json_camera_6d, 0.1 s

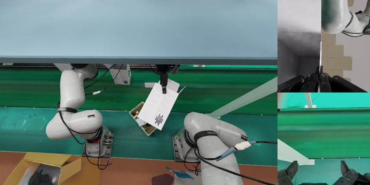R 707 42 509, 8 -5 100, 100 4 -8, 89. L 145 -5 620, 0 97 -26, -7 -26 -96, 3. Camera 901, -4 -47 -88
{"right": {"position": [0.707, 0.042, 0.509], "rotation": [0.031, -0.998, -0.050, 0.996, 0.036, -0.082], "gripper": 0.089}, "left": {"position": [0.145, -0.005, 0.620], "rotation": [0.998, -0.019, -0.067, -0.069, -0.256, -0.964], "gripper": 0.003}}

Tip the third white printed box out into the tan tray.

{"right": {"position": [0.707, 0.042, 0.509], "rotation": [0.031, -0.998, -0.050, 0.996, 0.035, -0.082], "gripper": 0.089}, "left": {"position": [0.160, -0.020, 0.640], "rotation": [0.978, -0.050, -0.204, -0.209, -0.156, -0.965], "gripper": 0.000}}
